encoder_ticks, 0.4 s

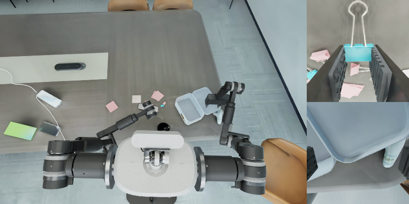R joints -69 75 100 -107 14 129 -6, 489 -422 150, 2 0 -100, 0 -100 0, 80. L joints -106 -105 152 -86 5 97 128, 483 39 48, 27 -5 -96, 17 99 0, 23. Camera -109 20 1345, 46 -1 -89, 2 -100 2
1268,2906,3180,825,2204,3520,1983,80,839,852,3774,1068,2109,3157,3500,23

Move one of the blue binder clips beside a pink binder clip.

1268,2906,3180,825,2204,3520,1983,80,847,857,3774,1087,2116,3126,3498,0
